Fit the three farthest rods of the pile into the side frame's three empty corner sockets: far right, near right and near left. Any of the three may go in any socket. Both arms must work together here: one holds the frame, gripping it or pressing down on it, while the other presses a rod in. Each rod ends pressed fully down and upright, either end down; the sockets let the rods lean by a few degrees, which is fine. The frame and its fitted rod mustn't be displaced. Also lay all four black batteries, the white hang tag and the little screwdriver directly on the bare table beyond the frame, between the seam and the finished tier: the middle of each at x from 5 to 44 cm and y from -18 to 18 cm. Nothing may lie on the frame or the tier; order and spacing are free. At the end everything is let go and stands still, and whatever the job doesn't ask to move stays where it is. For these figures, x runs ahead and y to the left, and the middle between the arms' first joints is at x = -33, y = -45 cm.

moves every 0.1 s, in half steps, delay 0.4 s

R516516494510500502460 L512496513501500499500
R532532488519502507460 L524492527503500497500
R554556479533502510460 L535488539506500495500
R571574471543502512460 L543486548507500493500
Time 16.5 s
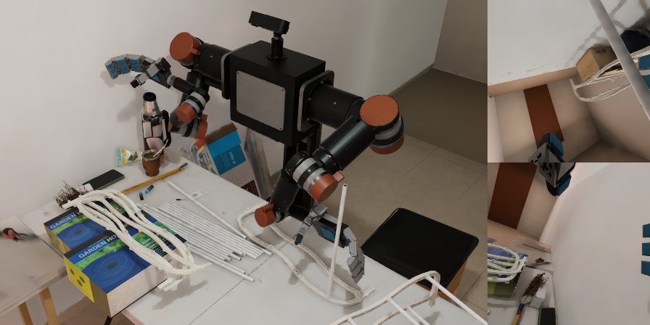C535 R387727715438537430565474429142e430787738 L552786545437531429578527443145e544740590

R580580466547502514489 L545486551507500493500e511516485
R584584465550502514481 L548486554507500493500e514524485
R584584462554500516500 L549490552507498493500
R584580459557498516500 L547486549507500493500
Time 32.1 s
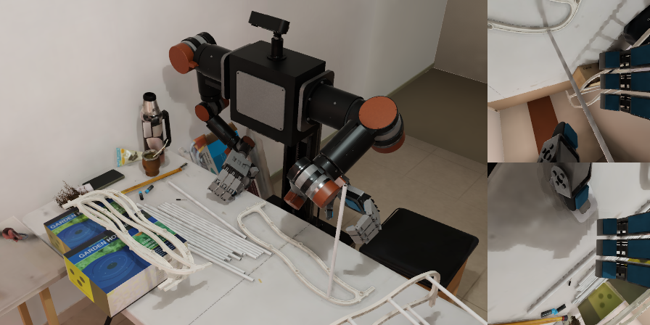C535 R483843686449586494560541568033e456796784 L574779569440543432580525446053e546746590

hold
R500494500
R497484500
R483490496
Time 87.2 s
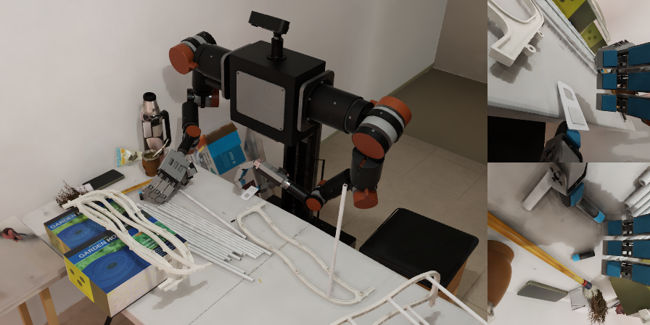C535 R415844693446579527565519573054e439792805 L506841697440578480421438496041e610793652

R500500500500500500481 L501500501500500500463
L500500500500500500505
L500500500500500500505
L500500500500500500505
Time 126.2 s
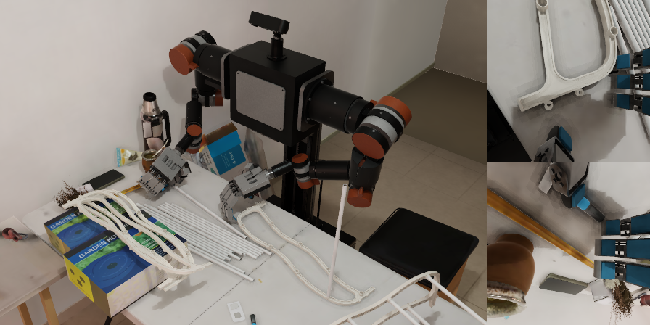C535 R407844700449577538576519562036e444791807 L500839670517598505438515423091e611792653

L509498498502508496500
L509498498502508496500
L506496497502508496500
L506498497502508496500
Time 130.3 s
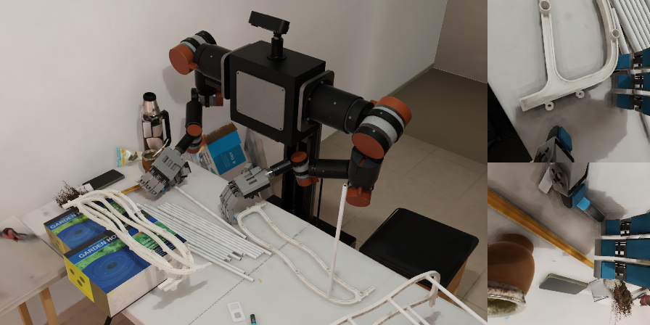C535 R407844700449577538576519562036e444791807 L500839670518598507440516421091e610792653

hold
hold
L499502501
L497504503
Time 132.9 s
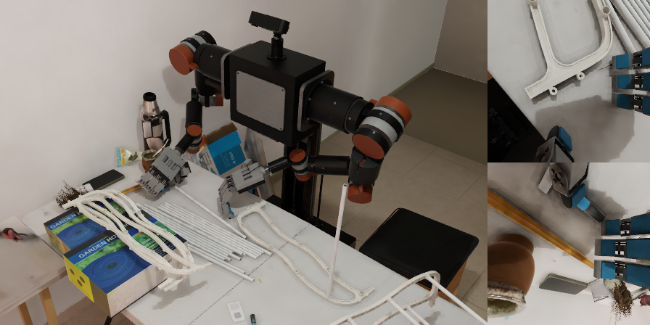C535 R407844700449577538576519562036e444791807 L501838678526597503426522436091e611791657

L514500509501512499500
L513500512501512499500
L515498514500512497500
L515498514501512499500
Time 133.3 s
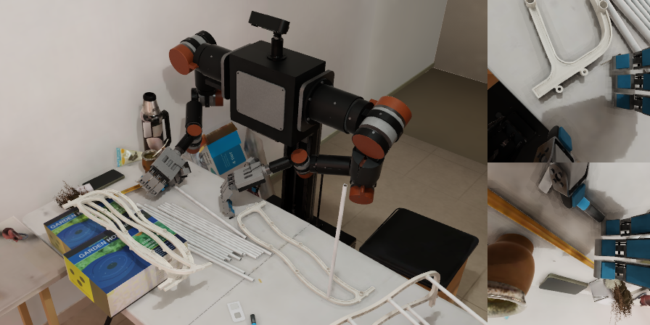C535 R407844700449577538576519562036e444791807 L503837679528596502422524443091e613791656

L513500512501510499500e502512472
L514498509501510499500e498514467
L507498505500508500500
hold
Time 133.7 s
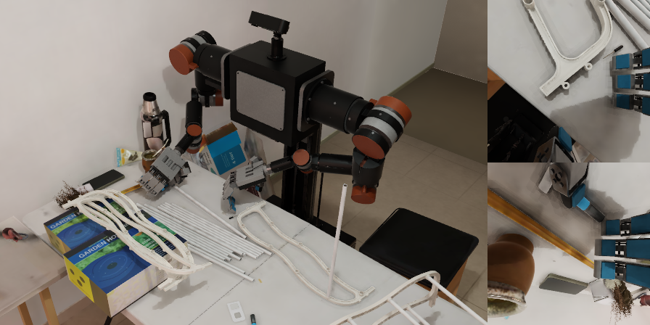C535 R407844700449577538576519562036e444791807 L506837682529596500416525451091e614792655

hold
hold
L495494497499492501500
L490488495498486504500
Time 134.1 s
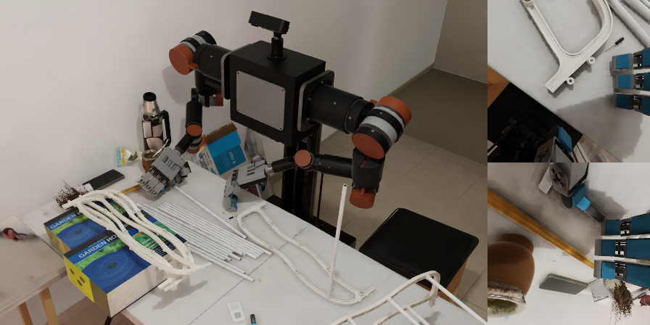C535 R407844700449577538576519562036e444791807 L508837683529596499415526455091e615792653

L482496489500476506500
L474504480498464507500
L473506479495462507500
L470504478494464508500
L473504481497468508500
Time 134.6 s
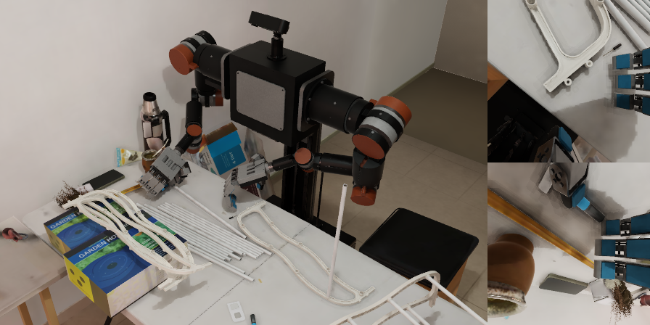C535 R407844700449577538576519562036e444791807 L505835682526597502420523444092e614791655

L475506484498470507500
L486510491497484503500
L497514500
L500510500
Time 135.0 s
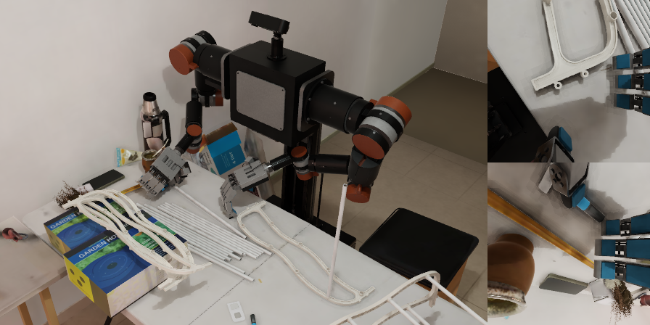C535 R407844700449577538576519562036e444791807 L499837677519598507439518423092e609790658

L499506499
hold
hold
hold
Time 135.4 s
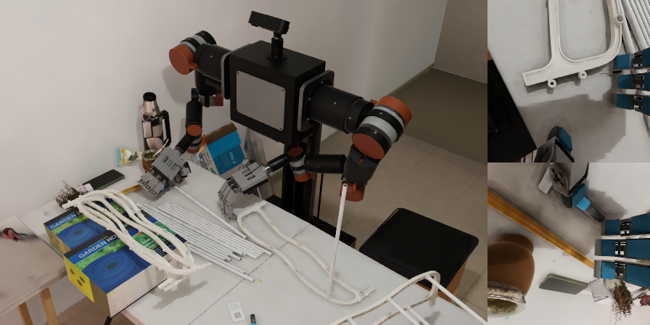C535 R407844700449577538576519562036e444791807 L497839676517598507444516419092e605789658

hold
L501502499
L501504499
L500504500
L501504501
L503504500
L501504499
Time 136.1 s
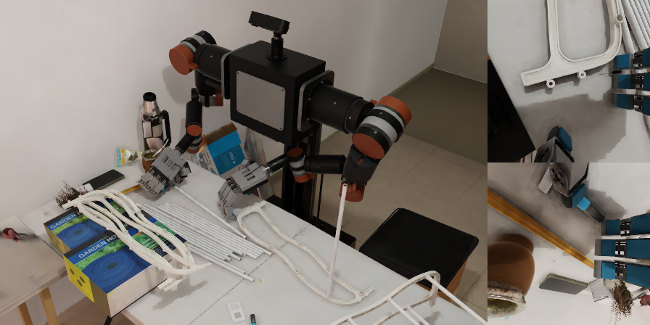C535 R407844700449577538576519562036e444791807 L497839676517598507444516419091e604790658

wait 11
L503500500
L503498500
L506500497501506499500
L510500496501512499500
L510500496500514500500
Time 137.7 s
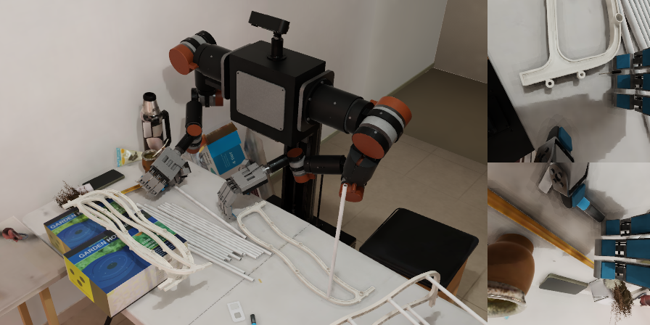C535 R407844700449577538576519562036e444791807 L497839676517598507444516419091e605790657

L509500495500514500500
L509502495500514497500
L509500495500514497500
L510500496501514499500
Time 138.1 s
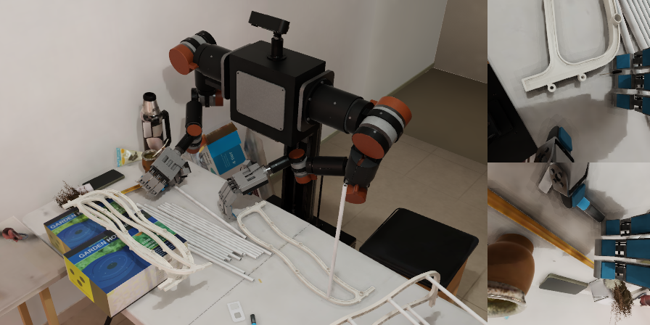C535 R407844700449577538576519562036e444791807 L499839675518598506437516424092e608791655

L510500496501514499500
L509500495501512499500
L507500493501512499500
L507500493500514497500
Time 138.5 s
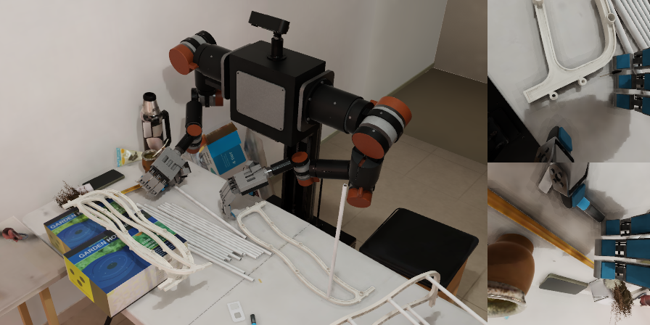C535 R407844700449577538576519562036e444791807 L501839675520598504430517431092e611793652

L509500495500514497500
L509500495501512499500
L509500495503512497500
L507500493502514496500
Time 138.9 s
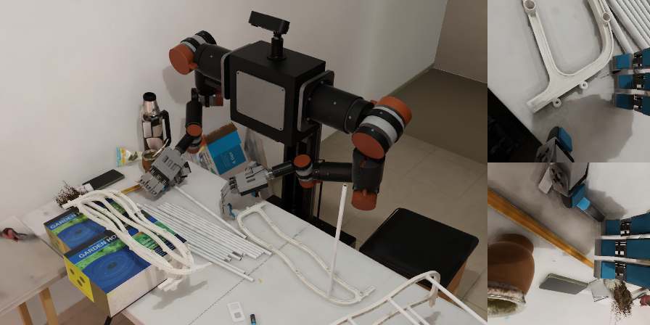C535 R407844700449577538576519562036e444791807 L502838673522598502423518439092e614794650

L507498496503514497500e494512460
L507498496501512499500e489516443
L500500500500500500500
L500500500500500500500
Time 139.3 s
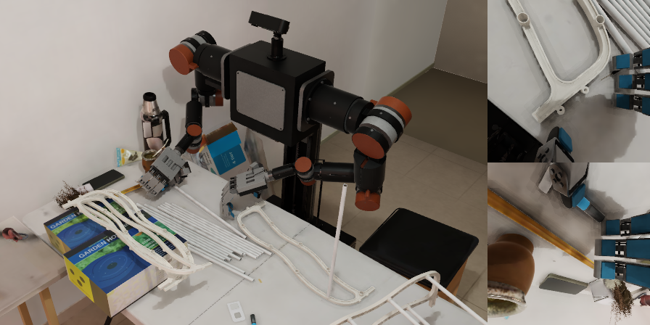C535 R407844700449577538576519562036e444791807 L504838671524597499417520448092e616794648

L501506510500506497500
L494502508
L494502511
L489504515
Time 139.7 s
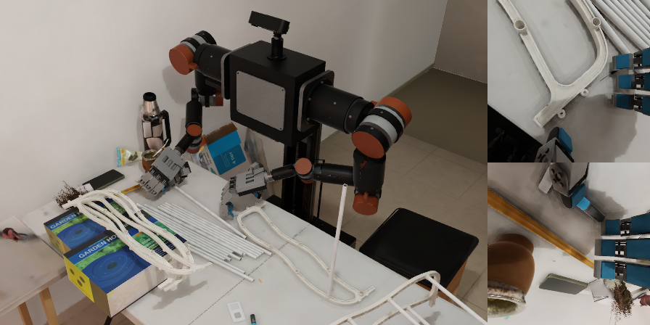C535 R407844700449577538576519562036e444791807 L504838671524597499415521451092e614795645

L494502508e494498508
hold
hold
hold
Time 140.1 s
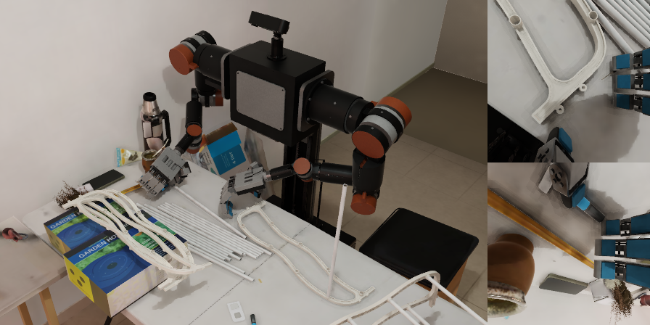C535 R407844700449577538576519562036e444791807 L502838673524597498415520452091e613795645

L500500500504500499500
L500498500507500499500
L500496500506500500500
L501496499506500500500
L501498499507500499500
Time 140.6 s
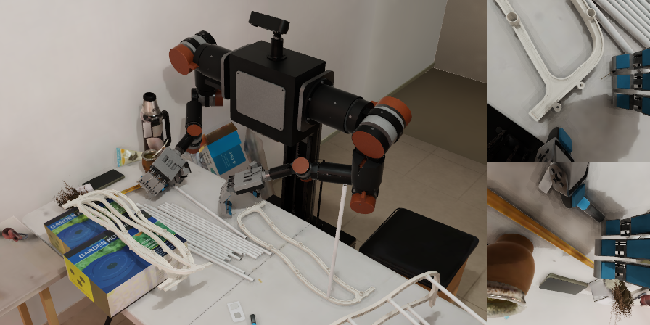C535 R407844700449577538576519562036e444791807 L502838674525597500415522452090e613795645

L500498500507500499500
L504498504
L505498509503500500500
L506500513e502500496
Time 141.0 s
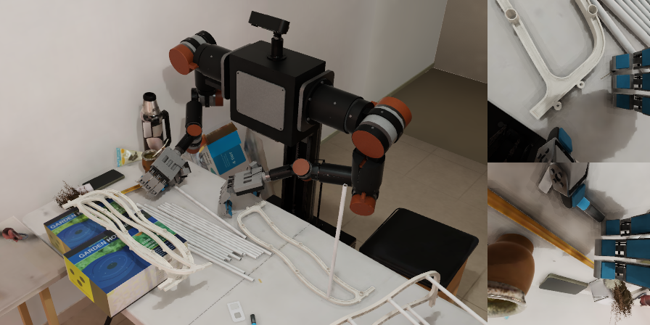C535 R407844700449577538576519562036e444791807 L502837674525597505415524453090e613795644

L506500513e503500497
L505502512
L506502513
L508500515
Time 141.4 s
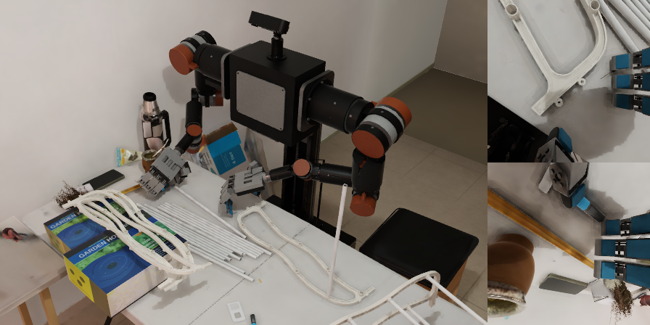C535 R407844700449577538576519562036e444791807 L504837676525597508415525454090e613796643

L508500515
L506502513
L505502512
L503500506e499502496
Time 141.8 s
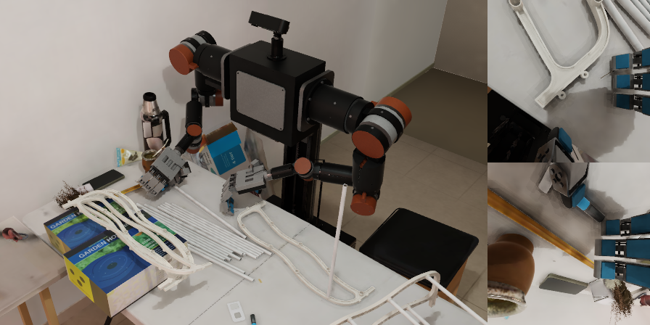C535 R407844700449577538576519562036e444791807 L505837678525597507415525454090e614795644

Le496502490
hold
hold
hold
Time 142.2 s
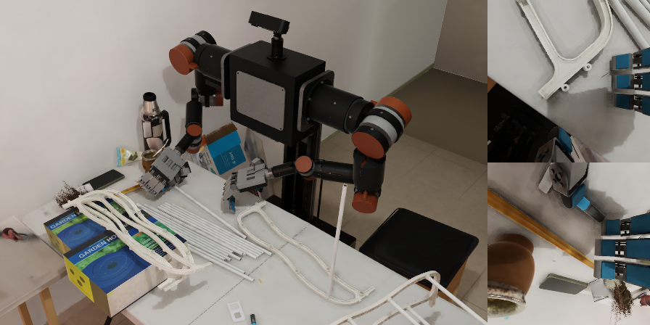C535 R407844700449577538576519562036e444791807 L506837680525597508415526454090e615795646

L505502506
L508500512
L510500515
L512502519
L512502519
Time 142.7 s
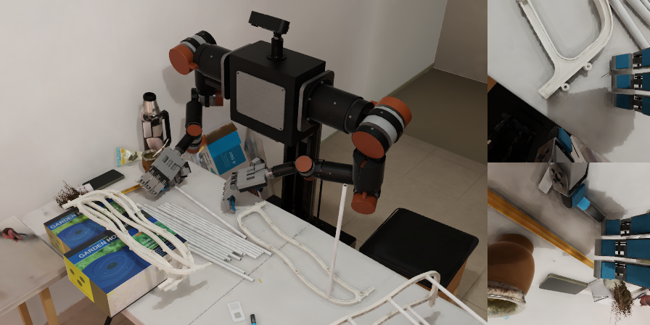C535 R407844700449577538576519562036e444791807 L506837681525597507415525454090e616795646

L512500519
L512500519
L512502519
L513500518e503500497
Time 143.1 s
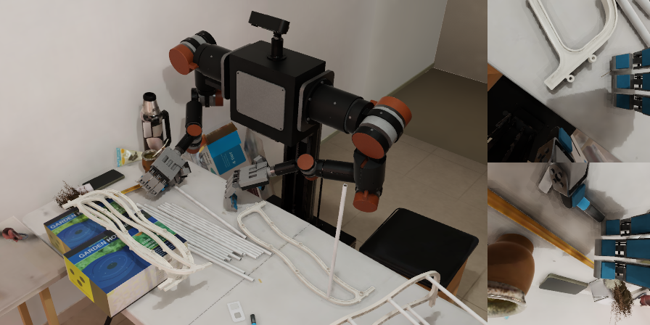C535 R407844700449577538576519562036e444791807 L508837685525597507415525454090e618794648

L513500518e502502496
L510502518
L510502518
L512500519
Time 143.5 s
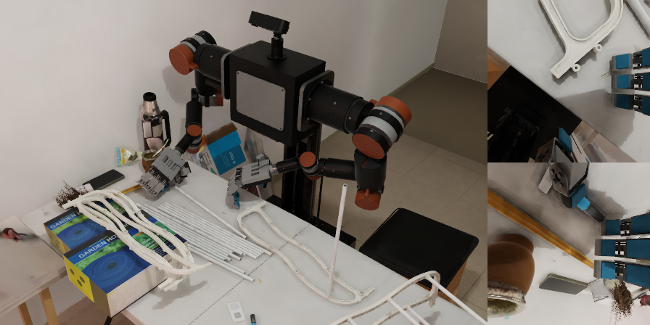C535 R407844700449577538576519562036e444791807 L511837689525597508415525454091e619793650

L512500519
L510500518
L510500515
L507502507
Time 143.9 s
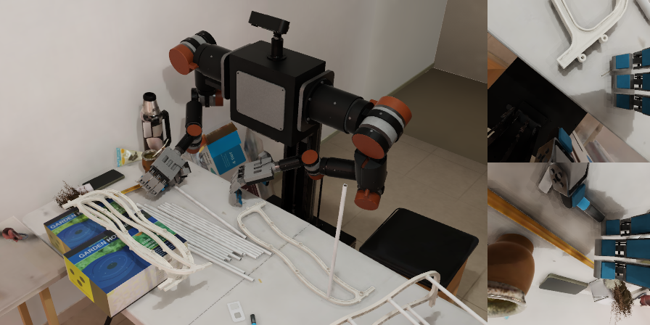C535 R407844700449577538576519562036e444791807 L513837692525597507415525454090e620793650

L501502501
hold
hold
L503500506
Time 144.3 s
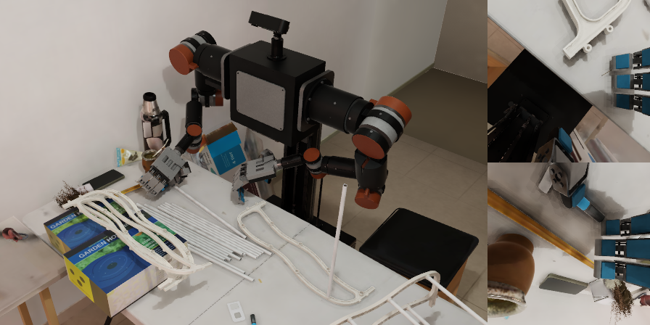C535 R407844700449577538576519562036e444791807 L515837695525597507415525454090e621793651

L508500512
L510500518
L510500518
L510500518
L510502518
